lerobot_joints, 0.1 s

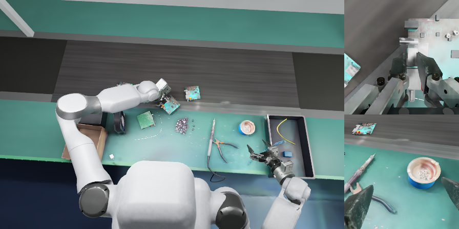R joints -109 65 86 114 23 -25 -59, 302 -452 160, 76 32 -57, 37 -93 -2, 88. L joints 152 62 -95 -86 -104 40 -15, 557 46 62, 26 -24 -94, -69 -72 -1, 15. Camera 62 -25 1263, 32 2 -95, 6 -100 0
{"right_j1.pos": -108.7, "right_j2.pos": 65.0, "right_j3.pos": 86.2, "right_j4.pos": 113.9, "right_j5.pos": 22.9, "right_j6.pos": -24.9, "right_j7.pos": -59.2, "right_grip.pos": 100, "left_j1.pos": 151.6, "left_j2.pos": 62.1, "left_j3.pos": -94.8, "left_j4.pos": -85.9, "left_j5.pos": -104.1, "left_j6.pos": 40.4, "left_j7.pos": -15.3, "left_grip.pos": 17}

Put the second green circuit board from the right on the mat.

{"right_j1.pos": -108.7, "right_j2.pos": 65.0, "right_j3.pos": 86.2, "right_j4.pos": 113.9, "right_j5.pos": 22.9, "right_j6.pos": -24.9, "right_j7.pos": -59.2, "right_grip.pos": 100, "left_j1.pos": 152.5, "left_j2.pos": 59.8, "left_j3.pos": -95.1, "left_j4.pos": -100.3, "left_j5.pos": -119.0, "left_j6.pos": 32.2, "left_j7.pos": -36.9, "left_grip.pos": 0}
